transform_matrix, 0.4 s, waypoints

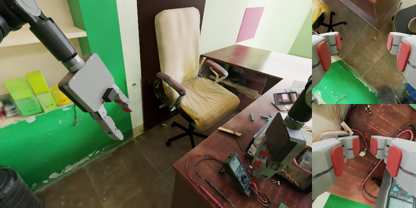R 417 -418 23, 1 1 -100, -91 42 0, 30. L 501 125 215, 18 -33 -93, -93 24 -27, 106. Base. Camera 73 2 607, 82 0 -58, 0 -100 0
right matrix: -0.419 -0.908 0.010 0.417 -0.908 0.419 0.010 -0.418 -0.013 -0.005 -1.000 0.023; gripper: 0.030
left matrix: -0.315 -0.932 0.181 0.501 -0.911 0.243 -0.333 0.125 0.267 -0.270 -0.925 0.215; gripper: 0.106
base: 0.000 0.000 0.000

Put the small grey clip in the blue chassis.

right matrix: -0.419 -0.908 0.014 0.420 -0.908 0.419 0.007 -0.420 -0.012 -0.009 -1.000 0.019; gripper: 0.022
left matrix: -0.316 -0.931 0.182 0.501 -0.911 0.244 -0.334 0.125 0.266 -0.271 -0.925 0.216
